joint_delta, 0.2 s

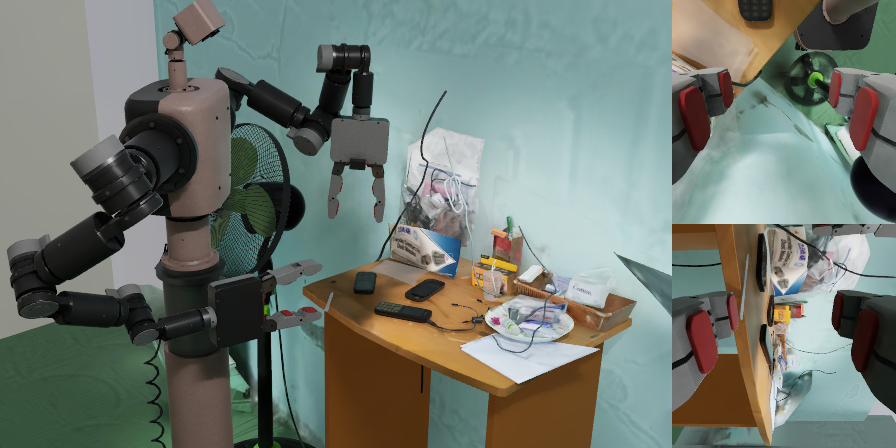R joints -147 92 -140 100 -11 28 59, 301 -18 54, 77 64 -1, 3 -2 100, 106. L joints -153 -99 128 -92 -53 141 19, 370 280 136, -4 1 -100, -100 4 4, 106. Camera 530 -1713 842, -10 93 -34, 99 11 0

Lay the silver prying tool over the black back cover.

R518514508451512531492493 L500500500500500500500499
